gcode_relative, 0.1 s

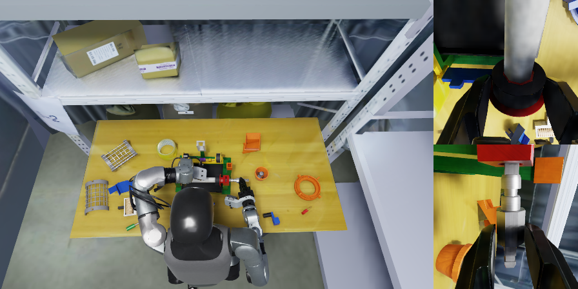R 260 -165 121, 95 17 -28, 27 9 96, 22. L 274 87 97, 2 14 -99, -100 3 -1, 44. Camera -82 -38 1116, 46 -2 -89, 0 -100 2

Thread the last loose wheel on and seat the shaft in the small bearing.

T1 G91 G1 X-0.4 Y2.3 Z-0.7 A0.0 B0.0 C0.0 S0.0
T2 G91 G1 X0.0 Y0.0 Z0.0 A0.0 B0.0 C0.0 S40.3
